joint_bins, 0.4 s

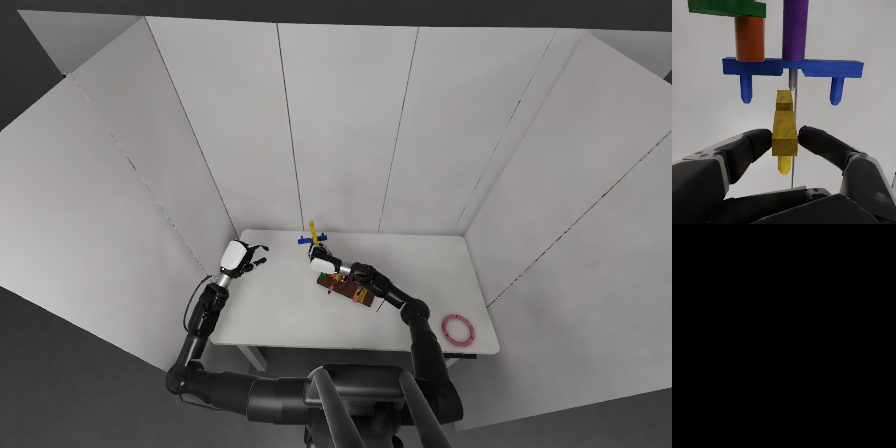R joints -52 -12 54 21 -125 0 -21, 566 127 256, 97 24 -1, -24 97 -2, 17, tips -7 131 175, -5 170 176, -9 119 109, -35 125 113, -59 129 105. L joints -13 64 -5 -9 0 -13 -4, 465 307 332, 47 -66 -58, 60 -24 76, 26, tips 8 125 180, 8 174 178, 12 121 112, 39 124 115, 64 129 106. Camera -107 55 1200, 64 -1 -77, 1 -100 1

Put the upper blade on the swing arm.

129 135 128 140 127 135 125 0 128 128 128 128 128 128 128 128 128 128 128 128 128 128 128 128 128 128 128 128 128 128 78 128 128 128 128 128 128 128 128 128 128 128 128 128 128 128
